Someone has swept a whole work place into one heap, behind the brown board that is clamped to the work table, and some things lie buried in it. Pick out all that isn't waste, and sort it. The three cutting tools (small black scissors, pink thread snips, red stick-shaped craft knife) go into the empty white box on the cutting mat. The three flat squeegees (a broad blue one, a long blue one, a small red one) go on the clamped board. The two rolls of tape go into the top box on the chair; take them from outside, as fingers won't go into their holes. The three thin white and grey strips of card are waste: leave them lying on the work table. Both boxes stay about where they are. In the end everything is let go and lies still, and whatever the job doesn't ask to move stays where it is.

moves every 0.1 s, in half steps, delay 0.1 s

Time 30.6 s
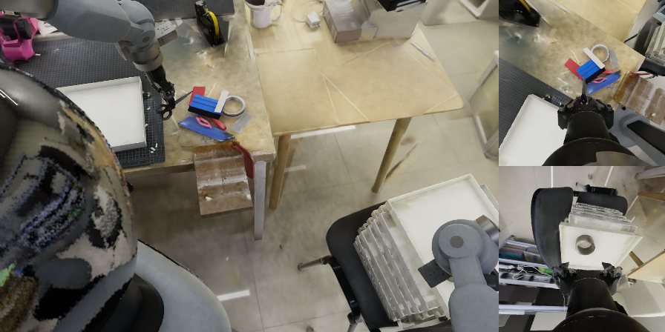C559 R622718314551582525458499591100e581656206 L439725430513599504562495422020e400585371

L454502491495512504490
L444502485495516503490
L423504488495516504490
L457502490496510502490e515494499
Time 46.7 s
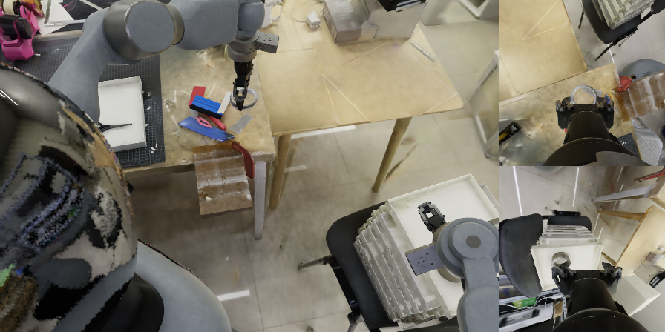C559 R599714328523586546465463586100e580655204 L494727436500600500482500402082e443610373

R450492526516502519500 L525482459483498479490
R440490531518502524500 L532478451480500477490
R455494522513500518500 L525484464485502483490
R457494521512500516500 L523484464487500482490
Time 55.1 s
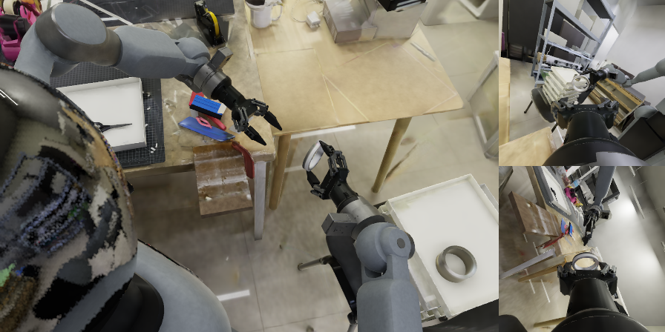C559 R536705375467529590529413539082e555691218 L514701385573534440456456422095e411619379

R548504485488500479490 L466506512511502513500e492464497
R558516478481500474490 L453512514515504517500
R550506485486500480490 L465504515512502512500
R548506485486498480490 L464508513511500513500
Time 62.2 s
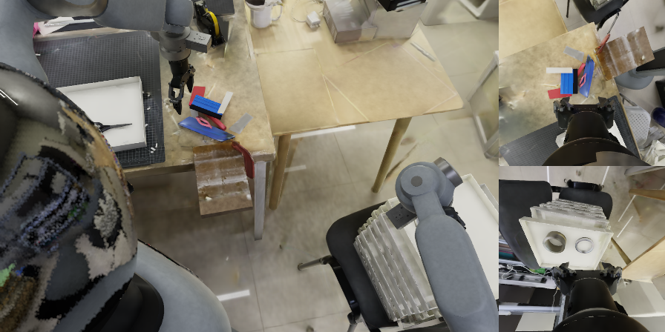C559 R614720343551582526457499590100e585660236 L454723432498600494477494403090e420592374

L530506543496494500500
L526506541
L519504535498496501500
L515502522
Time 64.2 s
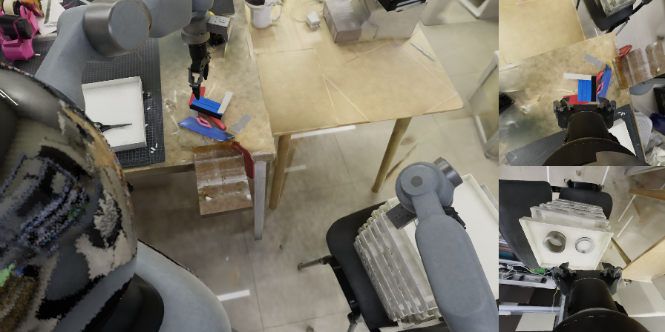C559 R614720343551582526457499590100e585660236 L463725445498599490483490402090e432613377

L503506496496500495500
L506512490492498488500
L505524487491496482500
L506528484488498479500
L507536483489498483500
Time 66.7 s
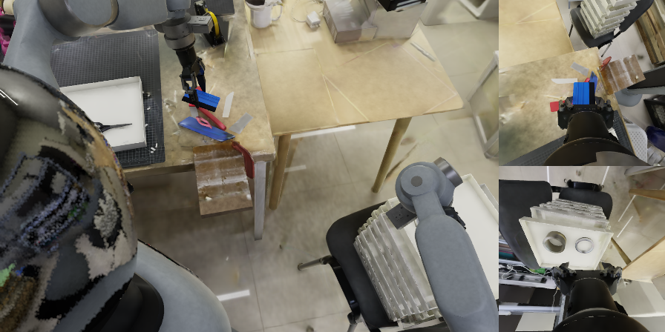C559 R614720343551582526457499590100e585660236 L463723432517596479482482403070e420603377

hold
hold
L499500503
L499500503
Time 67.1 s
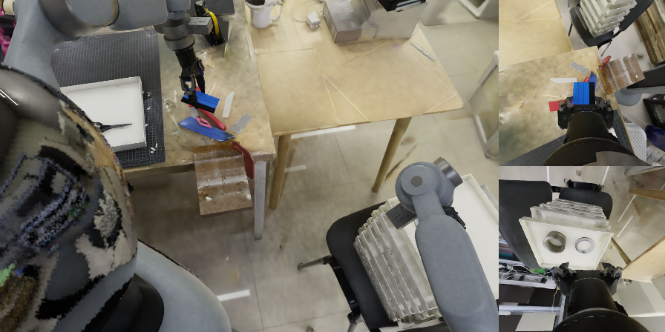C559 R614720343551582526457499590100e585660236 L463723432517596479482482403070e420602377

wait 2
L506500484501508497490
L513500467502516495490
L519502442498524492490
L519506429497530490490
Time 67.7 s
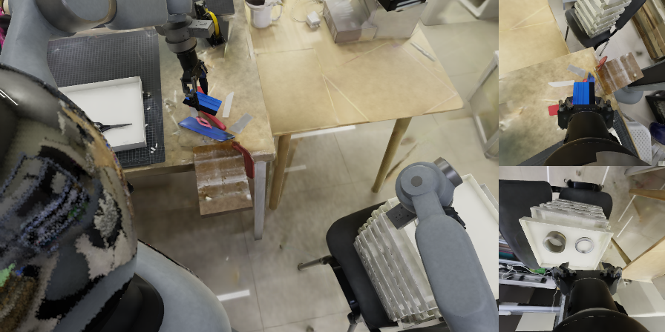C559 R614720343551582526457499590100e585660236 L465722427518596479471485406070e419599376

L513506449497520493490
L515504448497520493490
L520504439500528491490
L517502447498522492490
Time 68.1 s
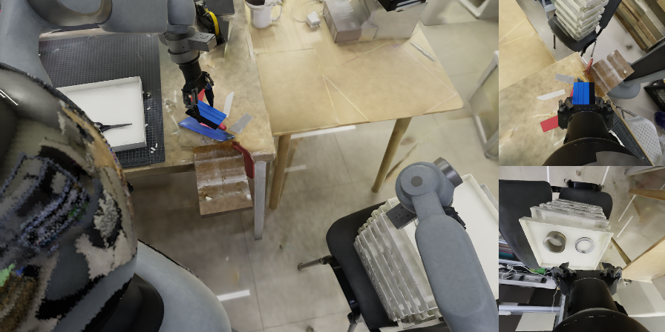C559 R614720343551582526457499590100e585660236 L468723417519595475456486412070e417595375

L518504445497522493490
L521504439500528491490
L519502448498520492490
L520502446497522493490
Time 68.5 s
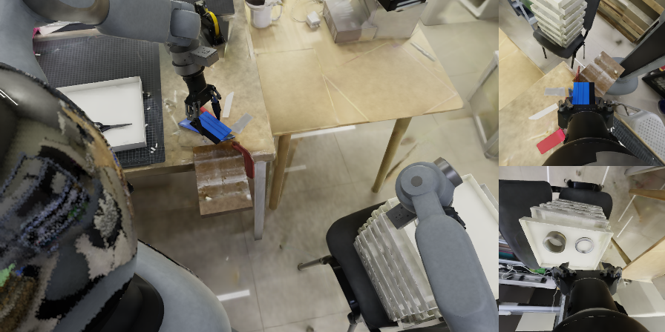C559 R614720343551582526457499590100e585660236 L472724405520594471439489422070e417592374

L521504439500528491490
L520500450498522492490
L519500447497522493490
L521504439500528491490
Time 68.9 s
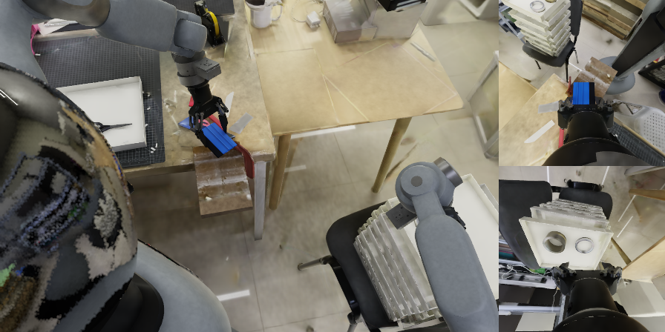C559 R614720343551582526457499590100e585660236 L475724396520593468427492432070e417590373

L521502447498522492490
L519500447497522493490
L521502439500528491490
L521502447498522492490
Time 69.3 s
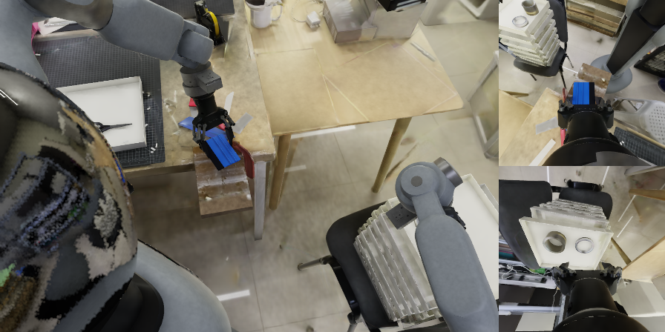C559 R614720343551582526457499590100e585660236 L480725384519591464414497449070e419588373

L519502447498522492490
L520506439500528491490
L519502447497522493490
L519510453498522492490e499514507
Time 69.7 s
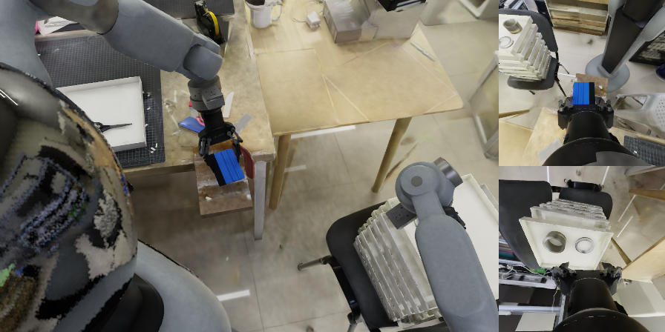C559 R614720343551582526457499590100e585660236 L483725374518590460407502462070e421588372

L519524447499528489490e503524510
L517534443496524491490
L510540462497516495490
L506534481499508498490
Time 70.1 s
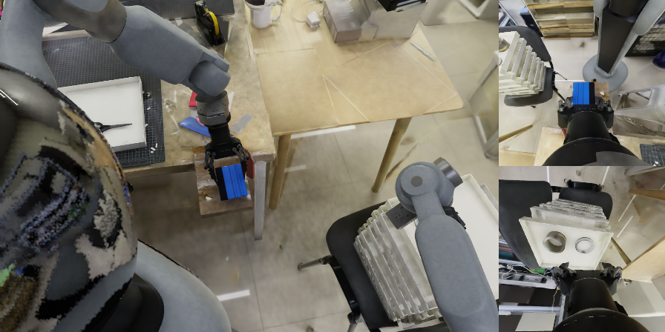C559 R614720343551582526457499590100e585660236 L486731365516589457402508480070e423592374

L504526494e492530511
L503512501500500500514e485522510
L499504498500500500510
L500500500500500500508
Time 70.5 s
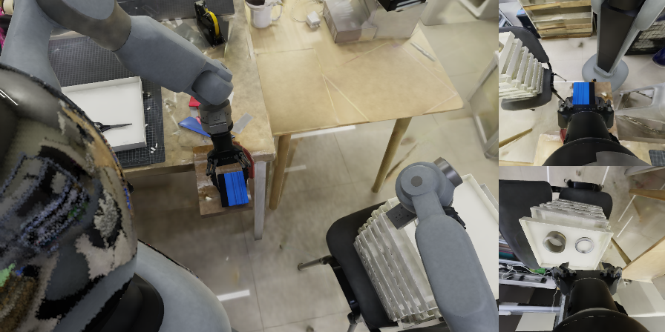C559 R614720343551582526457499590100e585660236 L487734364516589457402508481078e423596375

hold
hold
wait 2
L494486510503500501500
L490470520504502500500
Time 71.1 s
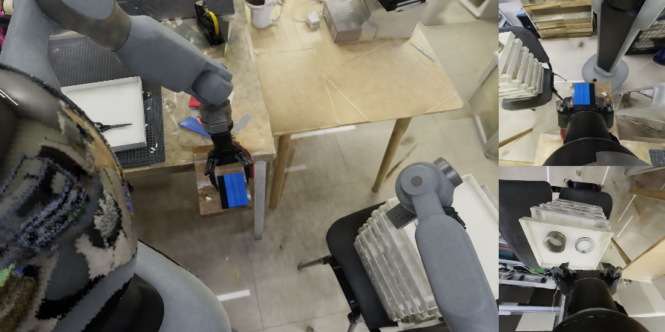C559 R614720343551582526457499590100e585660236 L487734364516589457402508481079e422595375

L486466545510504502500
L479476561513504505500
L481482558512504503500e476494501
L480488561512504503480e473502504
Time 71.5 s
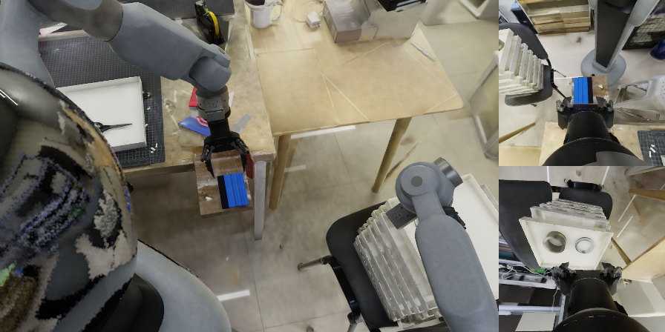C559 R614720343551582526457499590100e585660236 L484728373513592463402508484079e420591374

L480494565512504503480
L480498568514504502486
L477498571514504502500
L478496573514504502500
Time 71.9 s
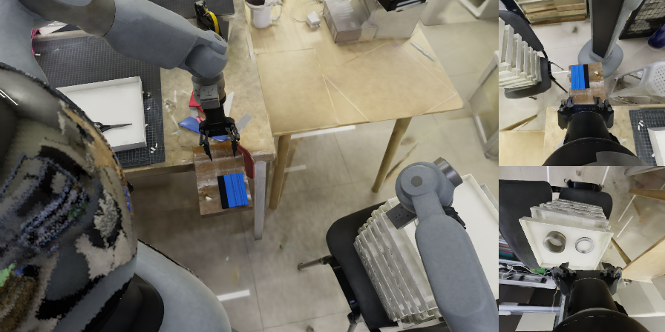C559 R614720343551582526457499590100e585660236 L479728385510595471401507488060e416592374

L480496574516504501500
L480496574516504501500e482510504
L479496572515504504500e483514506
L480498570513502505500
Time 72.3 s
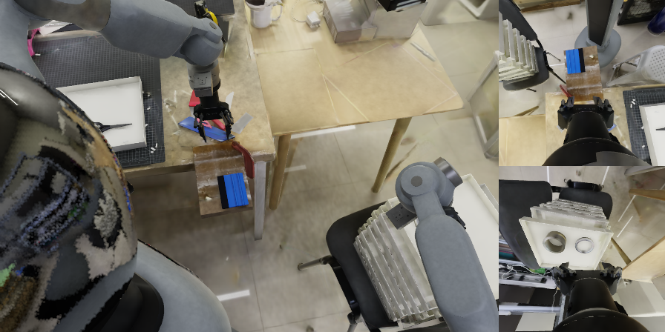C559 R614720343551582526457499590100e585660236 L474727400507598481400506492060e415592374

L481498567514504502500
L477498571514504502500
L478500569514504502500
L477500571515504504500
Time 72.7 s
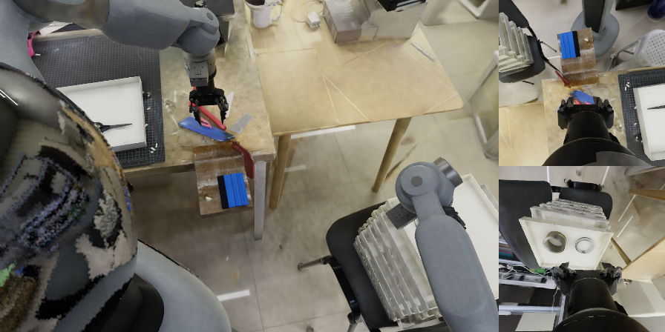C559 R614720343551582526457499590100e585660236 L470726414505599491400504496060e414594375

L478500569514504502500
L479498570514504502500e492516506
L478498569512504503500e492518506
L479498570514504502500
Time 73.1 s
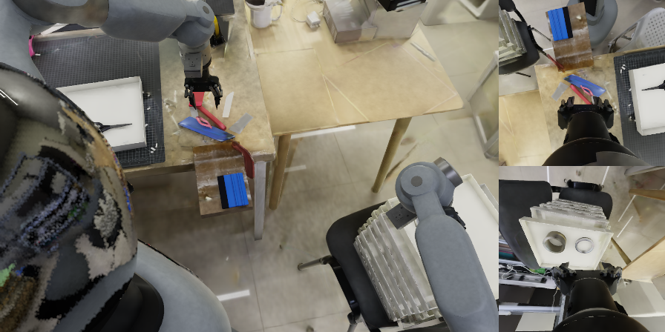C559 R614720343551582526457499590100e585660236 L465726428502600501400502500060e413596376

L481498571514504502500
L480498565512504503500
L480500559512504503500
L486500549512504501500
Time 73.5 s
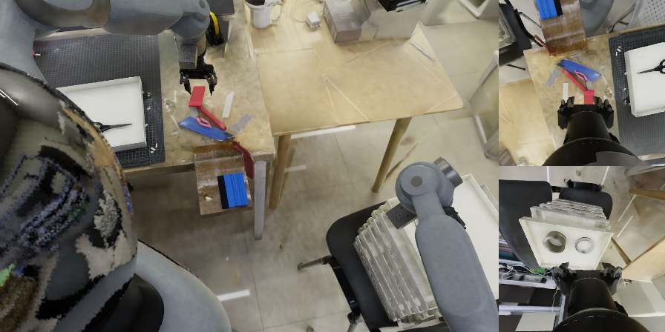C559 R614720343551582526457499590100e585660236 L461726442500599510400500503060e414598376

L490500538508502503500
L493500526505500502500
L493500523504502500500
L493502521504502500500
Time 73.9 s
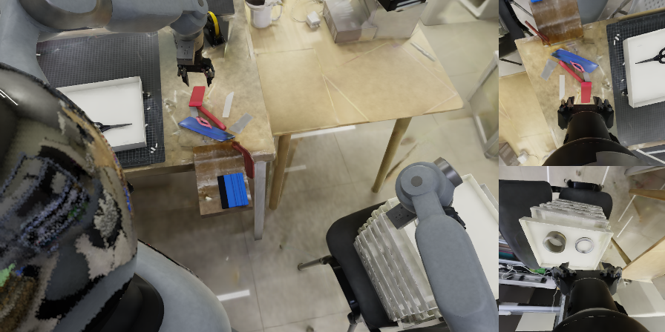C559 R614720343551582526457499590100e585660236 L459726449500599515400499505060e415600377

L492502520
L494500516504502500500
L496500515
L498500510
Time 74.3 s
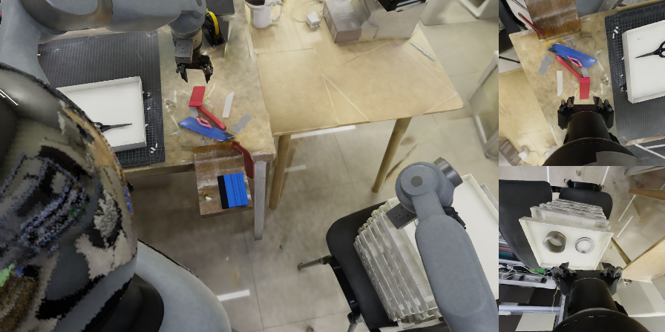C559 R614720343551582526457499590100e585660236 L458726453500598518400498506060e415601377

L496500515503500501500
L497502512
L501502506
hold
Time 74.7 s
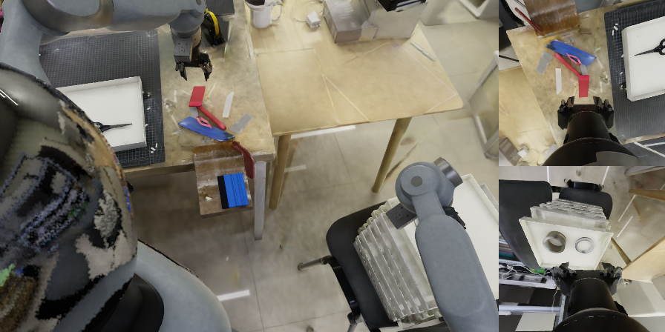C559 R614720343551582526457499590100e585660236 L457726455499598519400498505060e415601377

hold
hold
hold
hold
hold
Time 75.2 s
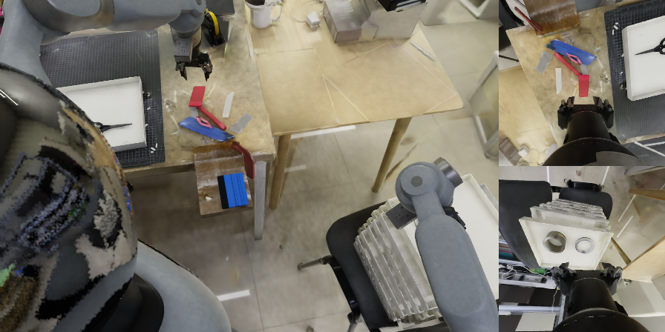C559 R614720343551582526457499590100e585660236 L457726455499598519400498506060e415602377

L497516490497502499500
L498532481495502498500
L494550478494500496500
L493556481494498496500
L494550492
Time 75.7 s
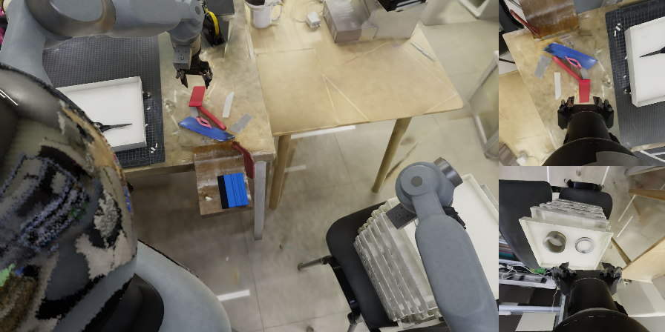C559 R614720343551582526457499590100e585660236 L456735451501599515400500507060e416606378

L501538502
L505524506
L504514505
L503504505500500500460
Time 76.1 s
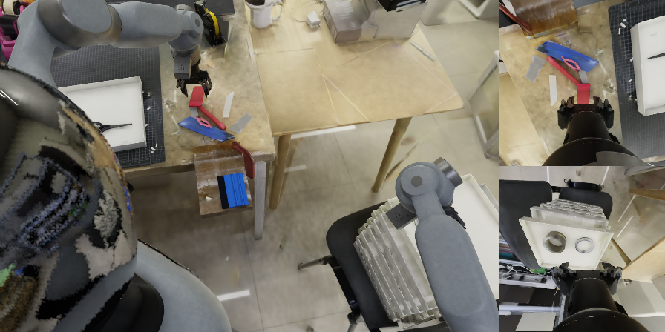C559 R614720343551582526457499590100e585660236 L456741451501599515400500506060e417610378

L504500503500500500460
L505498502502500499460
L503500501500500500462
L504500498499500498462
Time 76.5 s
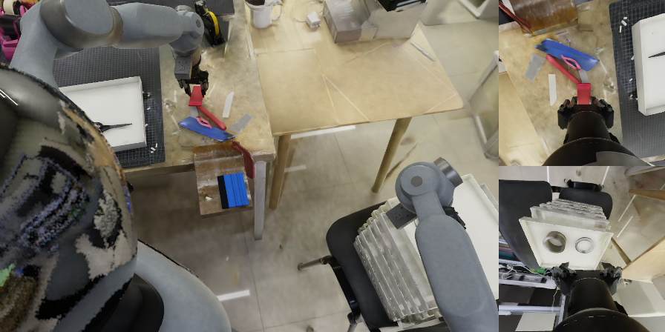C559 R614720343551582526457499590100e585660236 L456741451501599515400500506039e417611379

L503498501499500498462
L502486499
L500472500
L499452503
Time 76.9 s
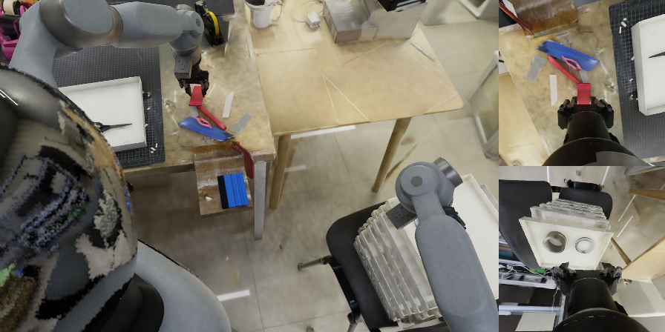C559 R614720343551582526457499590100e585660236 L456740451502599515400501507039e417610378

L498440501
L496444502
L496452500
L492476497
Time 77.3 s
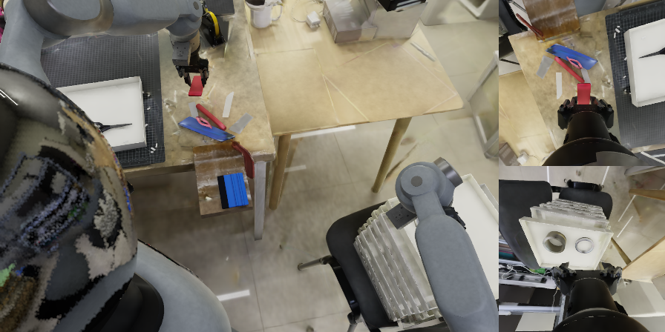C559 R614720343551582526457499590100e585660236 L457728452502599515400501507039e414603377

L496492500
L493502499
L493500499
L493500499
L493500499
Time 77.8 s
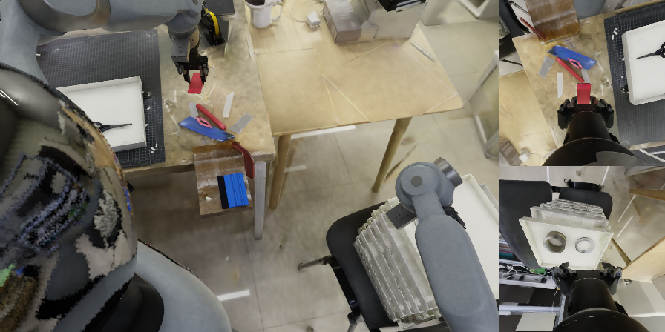C559 R614720343551582526457499590100e585660236 L457727451502599515400501507039e414602377

L496500500
hold
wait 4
L509500478503498501490
L518498454504494500490
